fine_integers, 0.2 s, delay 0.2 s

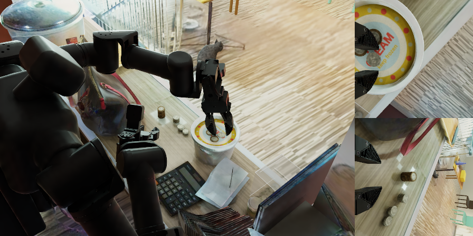R 355 76 68, 67 55 -50, 64 -77 0, 39. L 524 -121 118, 15 -15 -98, 63 -75 21, 34. Camera -88 -688 936, 44 59 -68, 79 -61 -1
35519,7579,6841,-23135,-8358,-13373,3926,52357,-12067,11789,27662,10180,1387,3439

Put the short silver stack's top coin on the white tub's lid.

35520,7564,6827,-23121,-8362,-13383,4040,51850,-10284,13262,27514,10847,1195,3429
